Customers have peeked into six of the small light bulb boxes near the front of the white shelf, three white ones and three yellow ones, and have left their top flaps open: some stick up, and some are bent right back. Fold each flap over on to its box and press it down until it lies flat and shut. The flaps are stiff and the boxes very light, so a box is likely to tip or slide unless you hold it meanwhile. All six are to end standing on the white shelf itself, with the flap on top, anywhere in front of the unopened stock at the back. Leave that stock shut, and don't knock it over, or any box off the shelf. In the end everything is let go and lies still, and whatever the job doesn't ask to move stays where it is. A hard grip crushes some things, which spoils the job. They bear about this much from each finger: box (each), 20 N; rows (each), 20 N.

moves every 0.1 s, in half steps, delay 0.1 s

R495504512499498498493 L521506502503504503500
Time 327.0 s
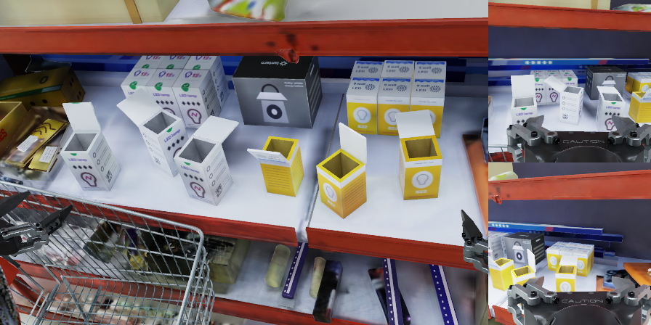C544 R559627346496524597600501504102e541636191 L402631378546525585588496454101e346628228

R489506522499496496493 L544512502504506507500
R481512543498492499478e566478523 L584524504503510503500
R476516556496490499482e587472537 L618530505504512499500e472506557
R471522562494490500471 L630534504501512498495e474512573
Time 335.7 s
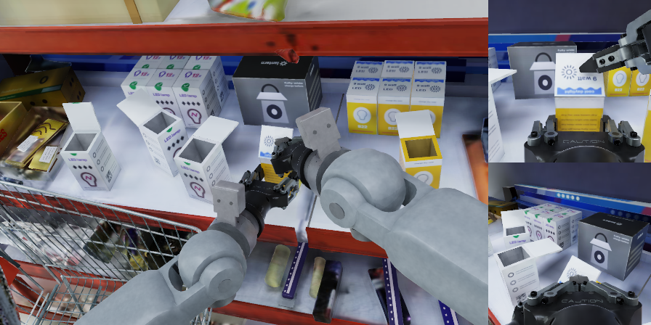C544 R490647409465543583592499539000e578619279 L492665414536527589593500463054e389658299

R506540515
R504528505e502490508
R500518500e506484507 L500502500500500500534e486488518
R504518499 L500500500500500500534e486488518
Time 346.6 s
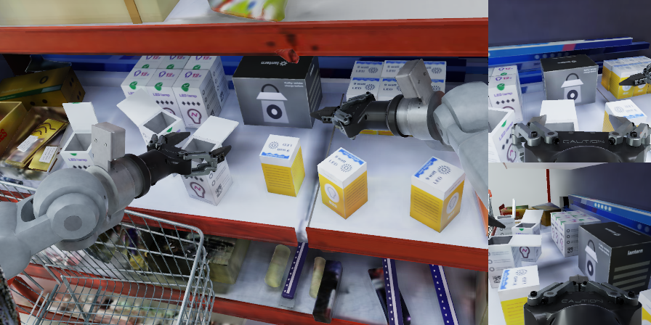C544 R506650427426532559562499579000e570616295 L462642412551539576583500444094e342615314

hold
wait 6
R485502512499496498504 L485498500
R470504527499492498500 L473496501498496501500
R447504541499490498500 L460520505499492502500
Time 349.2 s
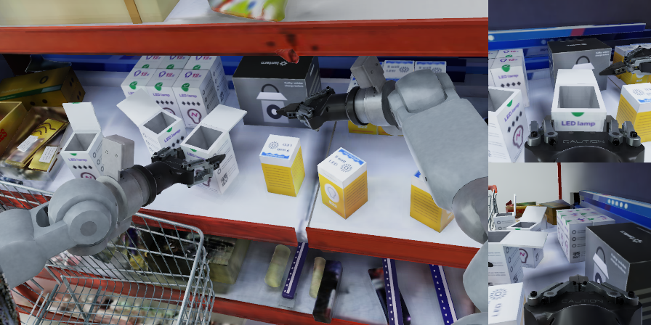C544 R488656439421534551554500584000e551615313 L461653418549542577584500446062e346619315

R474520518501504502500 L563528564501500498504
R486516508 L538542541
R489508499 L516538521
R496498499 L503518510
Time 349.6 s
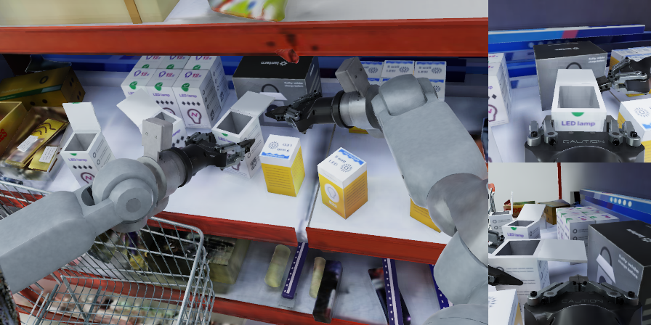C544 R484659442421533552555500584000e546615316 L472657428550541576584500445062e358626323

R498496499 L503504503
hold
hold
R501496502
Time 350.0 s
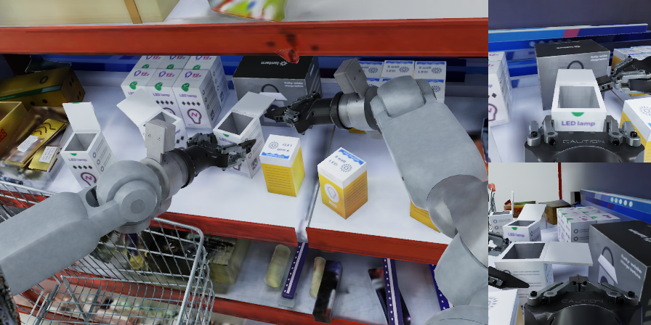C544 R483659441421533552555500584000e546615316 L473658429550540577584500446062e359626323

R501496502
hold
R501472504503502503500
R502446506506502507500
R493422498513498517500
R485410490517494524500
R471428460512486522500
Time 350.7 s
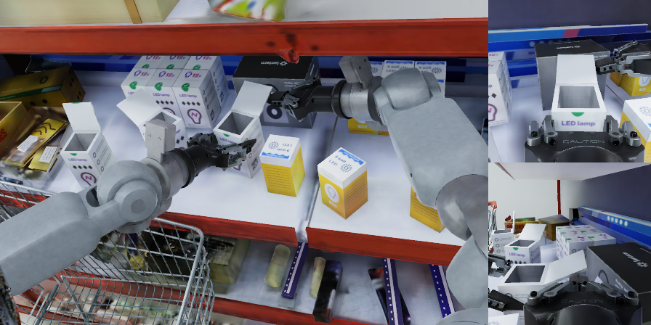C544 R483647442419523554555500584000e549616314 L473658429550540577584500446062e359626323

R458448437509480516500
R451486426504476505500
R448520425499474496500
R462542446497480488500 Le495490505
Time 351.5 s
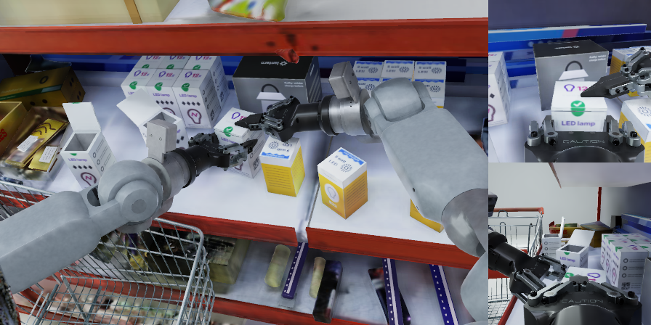C544 R470647423408521534534500594000e551618311 L473658429550540577584500445062e359625324

R502514499 L496500501500500500534
R509490495 L498500501500500500525
R517466493 L501496502500500500508
R514470496
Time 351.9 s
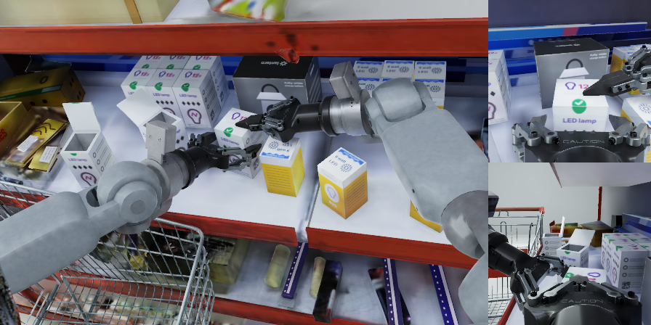C544 R471646423408522534534500594000e551619311 L473659429550541576584500445094e358625324

R502482499
R496498499
hold
hold
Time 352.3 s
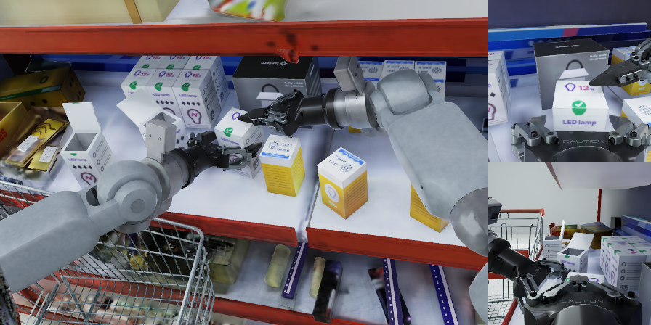C544 R473643422408522534534500594000e554618309 L473659429550541576584500445095e358625324

hold
R493498496501504502514 L494500485
R488496493501508504508 L488500470
R474492482504516507517 L474496449502500499490
R465488476505524511512 L460492436503500497490
R448486470505522511526 L446490446503500497477
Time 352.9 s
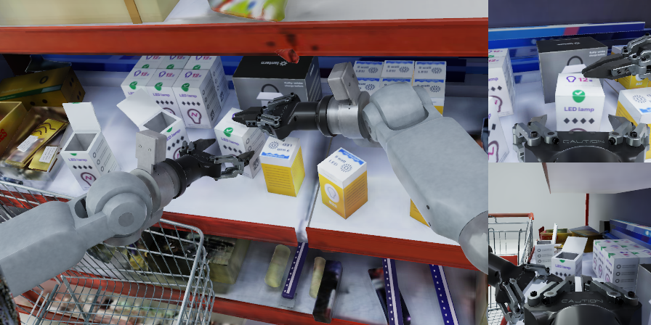C544 R470642423412518544545499589014e557622304 L468659422549540577584500446090e352623319

R438486478504522507519 L440486460503498497482
R435484491501520502527 L437486482503496497471e456482454
R437486496499516496518 L440490492503496497480e464486458
R438488509496512493526 L438488502504494499470
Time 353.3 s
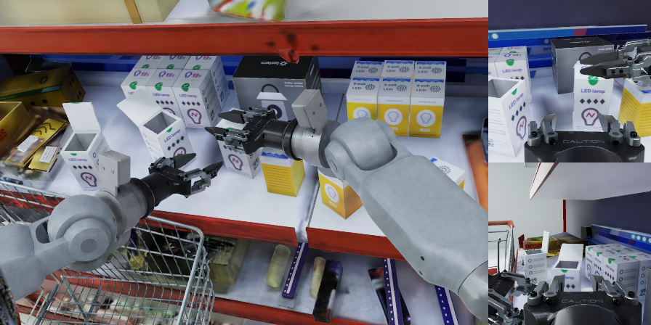C544 R460641421421515559560500580045e557630296 L455657416548538579585500448060e341618310

R436492515494510491518 L437488505504494499479
R440498523493510489525e455508533 L438488507503496497470
R442498524491508488517e452502538 L436492509502496499479
R440508531489508489523 L428492517502494499476
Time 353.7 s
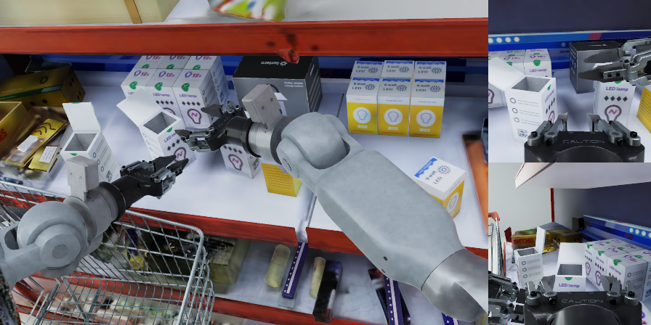C544 R448641425428524565567500574074e550631301 L441655417546536581587500451025e335613303

R439516542490510486515 L421492522503494497485
R451526534491508488511 L433494520504494499487
R465522524492504492500 L449496518502494499495e491494482
R492516517496504495500e493478521 L477496508e497504488
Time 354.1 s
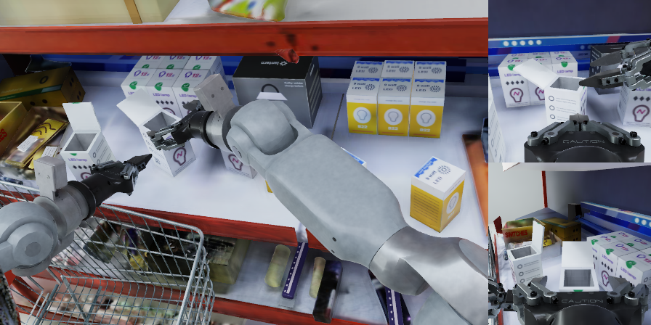C544 R436644431433534566571500571094e540630309 L428654421543534584589500454000e330607299

R500506508e507482511 L491498505
R505502503
R503500503
hold
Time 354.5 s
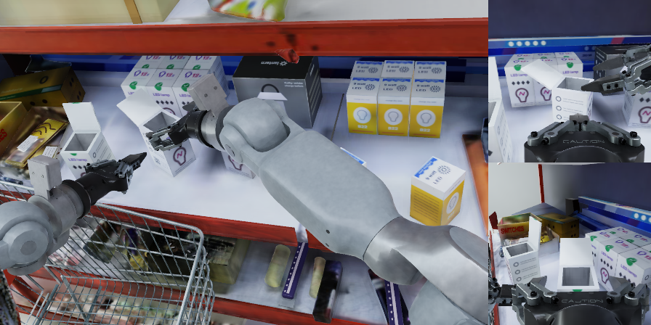C544 R435645432435536567571499570094e539627312 L425654422542533584589500455000e330607298

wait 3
R491494506498502499500 L479496508500498500504
R480488512495506497500 L457494518
R472516520495502495500 L441490526502494499500
R472550526495500495500e473474530 L439490529504494499500
R488578526495504495494e479482520 L456494520
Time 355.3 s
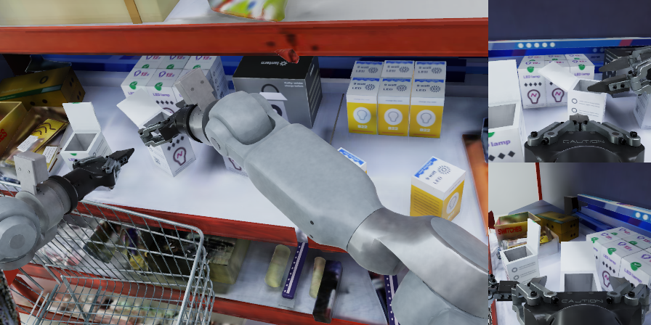C544 R431647435437539567573500569094e534626315 L418652425541532585590500457000e328604296

R495578518499504496494 L464498518
R494558508499502498489 L476498513502496499500
R496544501498504499489 L482496509
R496520499498502501489 L493496504
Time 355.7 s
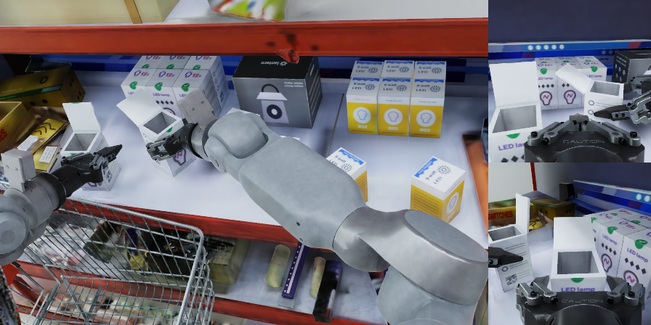C544 R430659439439541568575499567085e531625317 L412652428540531586591500458000e327603295

R495508497500500500489e505490505 L497496503
R498502499500500500489e510484508
R502500499501500498489 L500496500
R500498500502500499489
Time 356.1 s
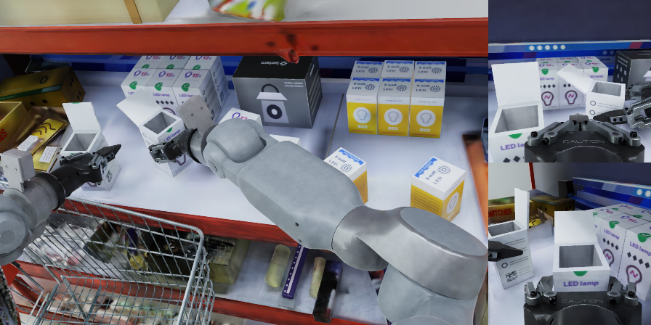C544 R429661439440542568575500566070e531624317 L412651428540531586591500458000e327603295

R498500499500498500489 L500496500
R496482493500498500489 L500498500
R497464488500498500489 L502500499
R491448461501486502489e540468504 L511502501500498500500
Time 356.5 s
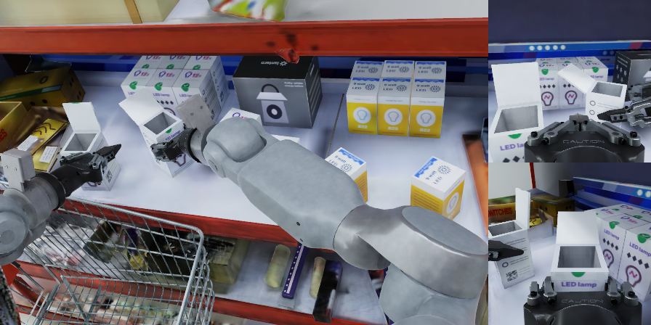C544 R429660438440542568575499567061e533623317 L412651428539531586591500459000e328603296

R487442437501474502494e556460501 L519502503498496501500
R500490438504470499494 L516504514500500500500
R503534443502468499494 L503506526502504499500
R509552464499480498504 L490510523
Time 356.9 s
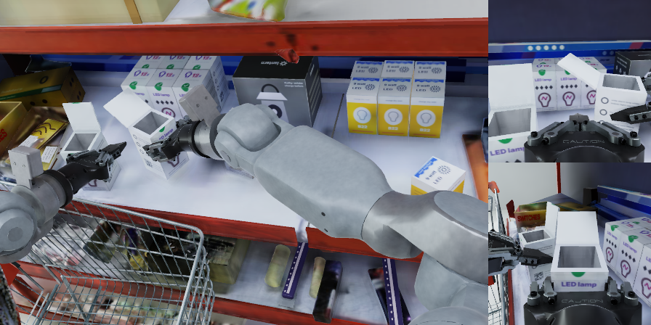C544 R428654426428541556561500579061e541619317 L414652430539531587591500459000e329605297

R512542492 L491508513e504514501
R502520499 L499504504
R497508497
hold
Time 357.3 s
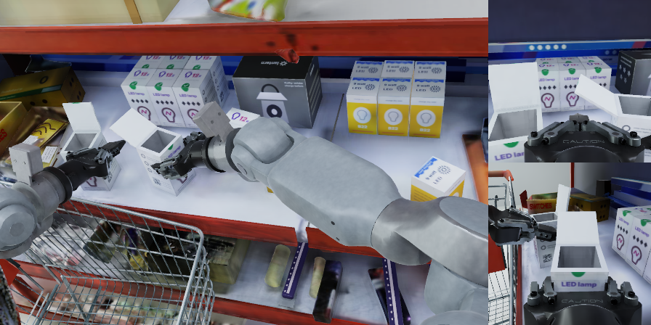C544 R429661424425541552557499582061e542619316 L413652432539531587591500459000e330607298

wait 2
L510482499
L520462499502502499500
L533434491509506495500
L535426482511506495500
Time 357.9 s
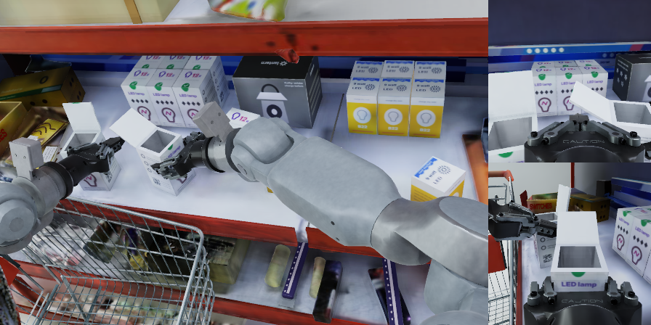C544 R429661424425541552557499582061e542619316 L416648432540530586591500458000e330607298

L550444470509508495500
L568462459505512496500
L569498456500512500500
L563526458496510501500e510528499
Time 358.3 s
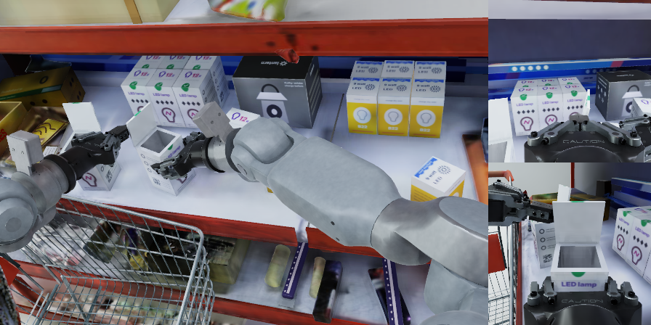C544 R429661424425541552557499582061e542619316 L426639426546525585588500453000e329606297

Re502490506 L545544467492508502500e512530499
Re502488506 L528544480492506502500
L511528495
R504500501 L503526497
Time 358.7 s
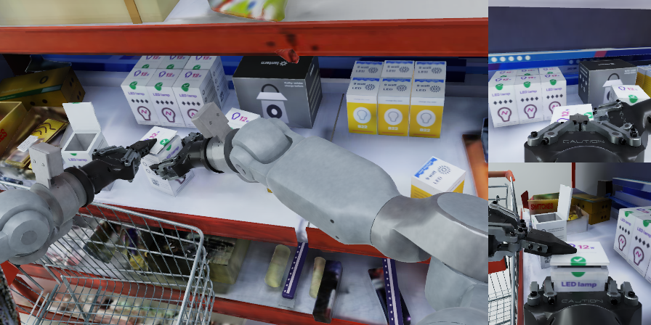C544 R429661423425541552557499582061e542618316 L434646421550529582585500448000e331610298

R503498503500500500535 L501520498
R503500503500500500535 L501518496
R502500501500500500526 L495492489
R502498501500500500508 L491468482
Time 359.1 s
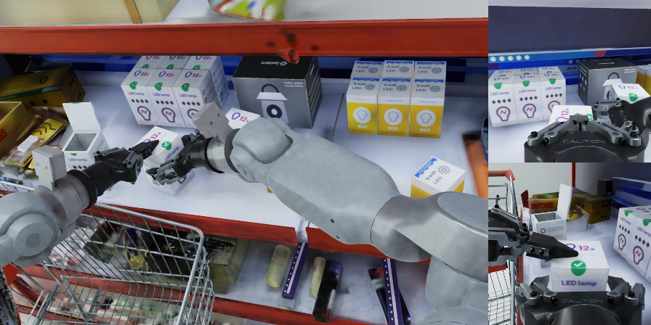C544 R429661423425541552556499583091e542618316 L434646421550528582585500448000e331611298

L494474485
L501486496
hold
hold
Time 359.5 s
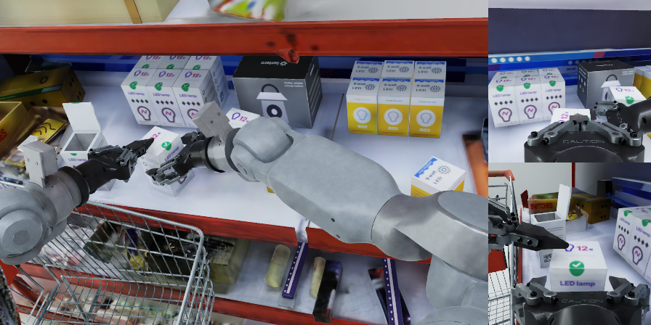C544 R429661424425541552556499583095e543617316 L433643419550529581585500448000e329607296

hold
R501482498 L485496498499498502514
R503464495 L468494498499496502508
R505430496500504500494 L435488499497490503521
R505404496501508502494 L412486497495488504516
R498410499503508503477 L410488497495486504530
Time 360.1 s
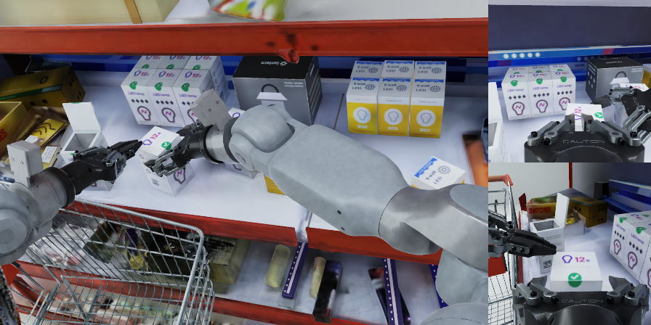C544 R431653423427542553559500581092e545615316 L424642418545533583588500452016e326601293

R490434503503508503480 L418498495495486504522
R488460508502508501468 L436508495495488504528
R487472512502508501478 L443510497497490503518
R486482508501506502460 L464508497498492501516
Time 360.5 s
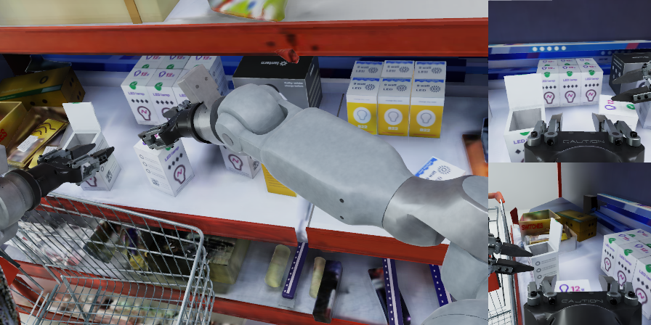C544 R430641425430540559564499577061e547613317 L408642417537537585592500461050e323590288

R491490505501504502460e498484509 L475508499498494501508
R494496500500502500460e504484505 L489506497
R498498499501500498473 L495504497
R499500498502500499488
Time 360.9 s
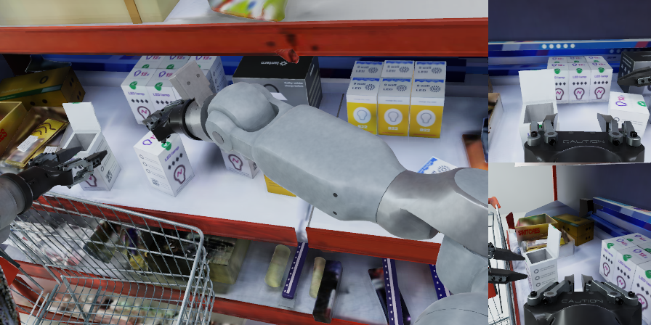C544 R429639426431539561566500575006e546612318 L403643417534538586593500464061e322587287

hold
hold
hold
hold
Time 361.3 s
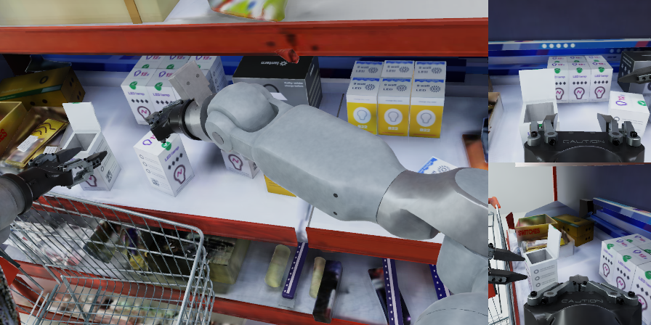C544 R429639426431539561566499575000e546612318 L403643417534538586593500464061e322587287

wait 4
R494498508500504500504 L483506498498496501509
R490496515501508502500 L468514496497492503509
R478494525501510504500 L447530504493488504521
R479498539503516503500 L437540511490486503517
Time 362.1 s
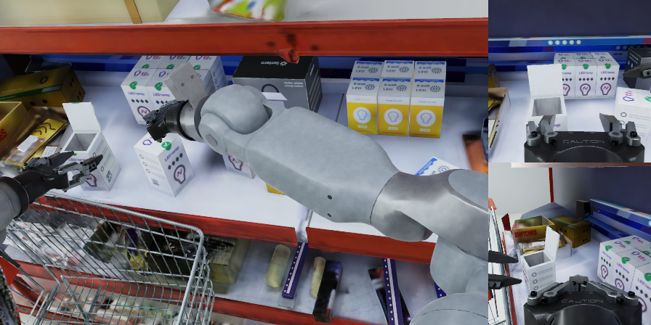C544 R427638428433538564569499572000e543612319 L399646417530540587595500467071e322586287

R480502541503514503500e465496518 L445548536490486503519
R481508536501512504500e467492517 L465552553491490505511
R493510535502510501500 L491542565496494501493
R493508527501506502500 L502532570498496501489
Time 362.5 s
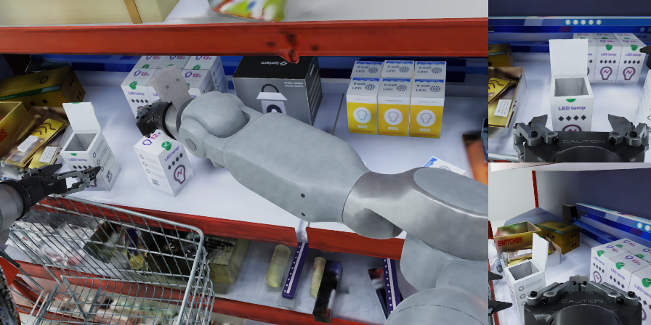C544 R423639436439535571576500565000e537613322 L391656424522547586597500475091e323593289

R497508519 L506524552498498501489
R499504513 L500516537500498500489
R500500508 L497508519500498500489e510526508
R499498504500502500500 L500502506500500500489e506516500
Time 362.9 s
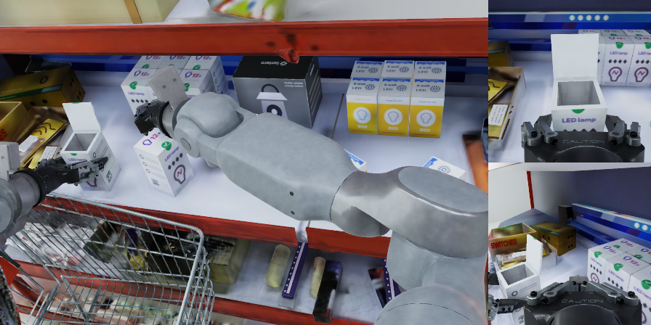C544 R422640439440535572577500564000e534613323 L392661433521548585597500476075e327604295

R499496502 L499496502500500500489
R496496501e504484505 L499498502500500500489
R496494499e504482507 L501498504500500500489
R498492501 L501498502500500500489
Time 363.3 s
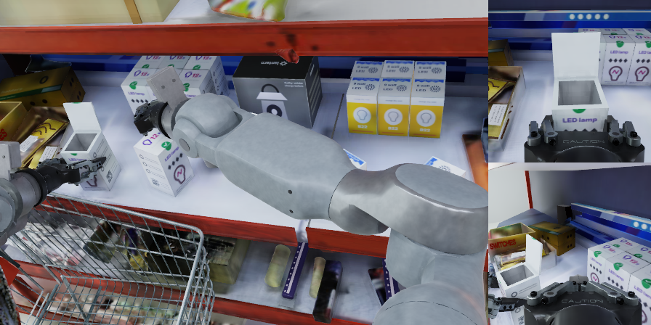C544 R422640439441535573578500563000e533612323 L392661433521548585597500476063e328605294

R501498502 L506476500500504500494
L513454501500508500494
R495500504 L541444497502530499494
R491498506502502501500 L566446490504550499504
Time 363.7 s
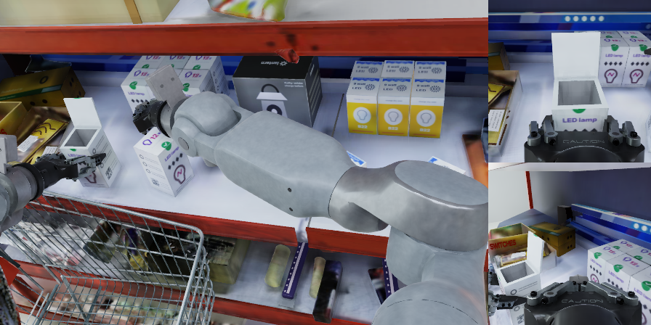C544 R422640439441535573577500563000e533611324 L395657432528548583595500469062e328604295

R491500511 L555498487502546499500
R493508512498500499500 L548544487500540500500
R498510509e494482510 L532558489498524501500
R500504506e500482508 L511540501500508500500
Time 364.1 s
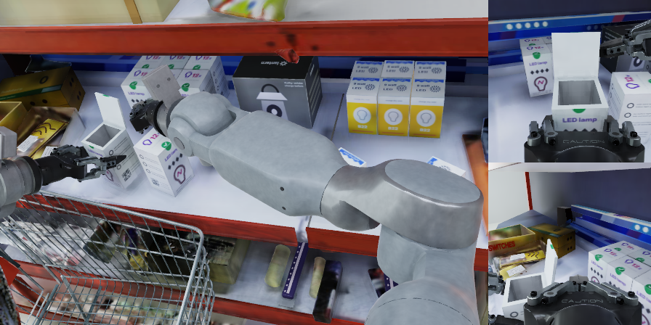C544 R420640441441535573578500563000e531611324 L408658429553547570580500440062e328603297

R501500504 L503516503
L502506501
hold
hold
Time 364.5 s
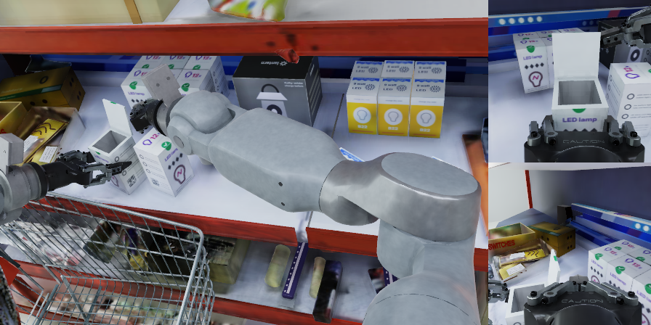C544 R420640441441535573578500563000e531609325 L408661429554547569579500438062e329606298

hold
hold
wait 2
R486492485502498501500
R471484471502496501500
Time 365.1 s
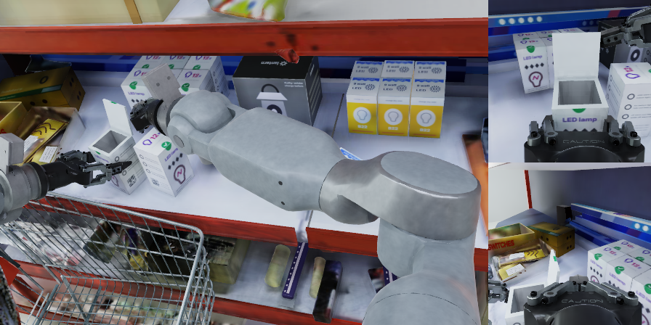C544 R420640441441535573578500563000e531609325 L408661429554547569579500438062e329606298

R452488447500488500500
R447496434498484501500
R449520435498486499500
R455542442497486497500
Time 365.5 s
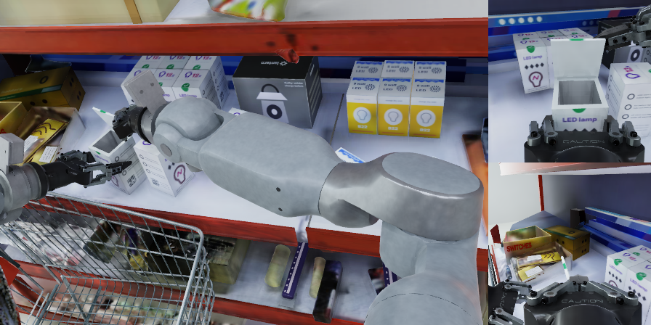C544 R412638432436534569573499568000e532609325 L408661429554547569579500438062e329606298

R470552456495488495500
R480548472495492495500
R490536486
R496530495
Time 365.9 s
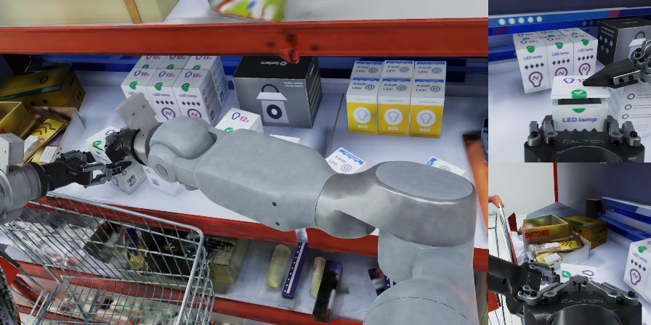C544 R406646425433538564569499573000e531611324 L408661429554547569579500438062e329606298

R499518498 L499500498500500500534
R501516498 L499500498500500500534
R508490490 L500500500500500500525
R512466484 L500498500500500500508
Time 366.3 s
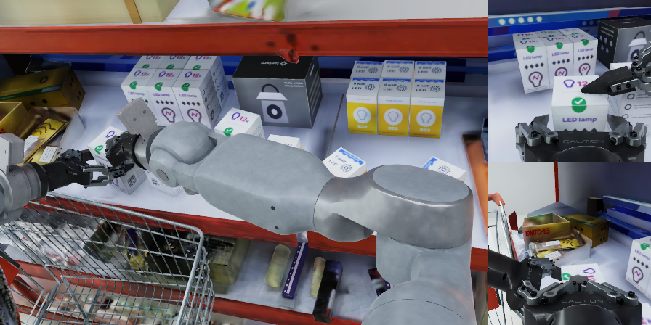C544 R406647425433537564569499573000e530612324 L408661429554547569579500438091e329606298

R509472487
R499482496
R499498496
hold
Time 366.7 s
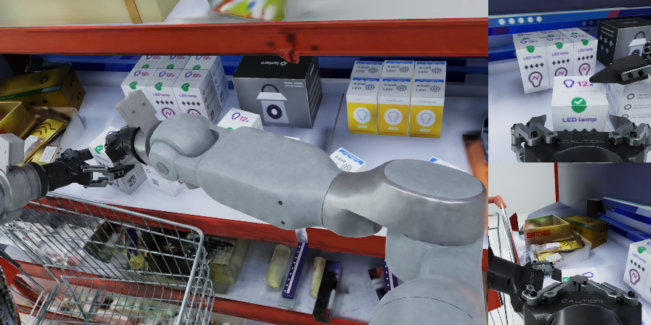C544 R408644423433538564569499573000e533610324 L408661429555547569579500438095e329605298

R499502496
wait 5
R501496498500500500514 L496498493
R505490495500500500509 L492494486
R508480492500500500523 L484488478
R511474489500500500517 L479482470
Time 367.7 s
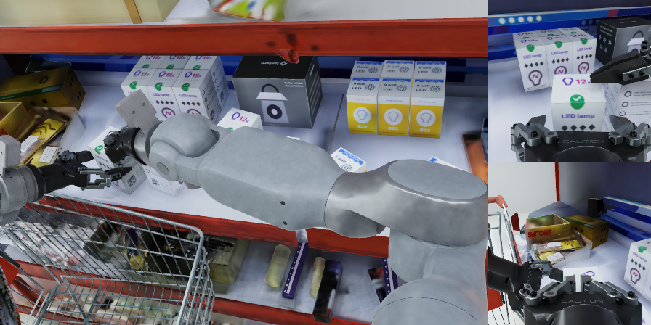C544 R408643422433539563568500573011e534610324 L407660427555547569579500438095e328603296

R511474489501500502531 L478482471500500500505
R511478489501500502522 L481484474500502500505
R511486489500500500532e520482499 L484482478
R511486489502500499522e521478501 L484484479
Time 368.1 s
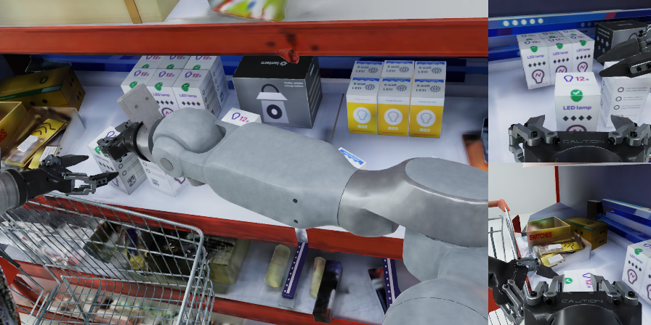C544 R411639420433539563569501573045e538609323 L403657421555547569578499438099e324596291

R513488488502500499532 L487484481
R513492486500498500523 L487484481
R514490484502498499531 L487482481
R516490483502500499521 L484480479
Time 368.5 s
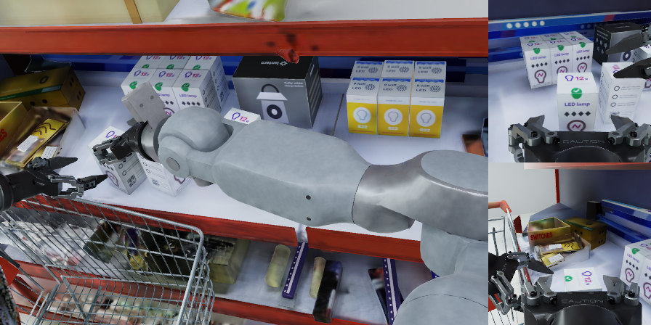C544 R414637417433538563568500573083e542607322 L399654417555547569578500438100e322588288

R521488478500500500514 L481474476502500499500
R526488474500500500505 L478472471
R517490485 L488486480
R502496493 L498500492
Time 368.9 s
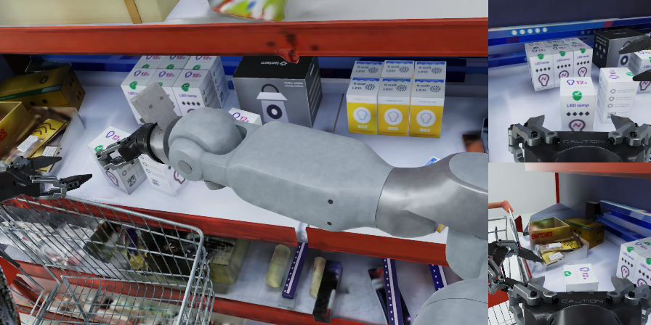C544 R419635413433538564569499573100e547606320 L395648413555546570579500438100e321579284

R497498497 L503504497
L501504498
L501504498
hold
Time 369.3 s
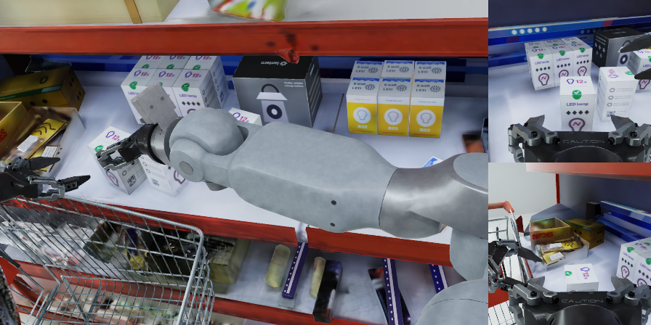C544 R419635413433538563568499573100e548606319 L395648412555547569579500438100e321577284

hold
hold
hold
hold
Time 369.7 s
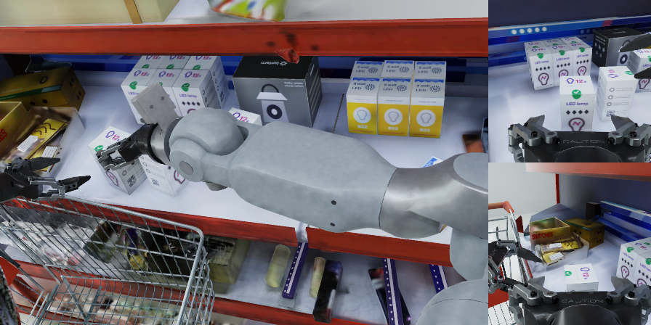C544 R419635413433538564569499573100e548606319 L395648412555547569578500438100e321578284

hold
hold
hold
hold
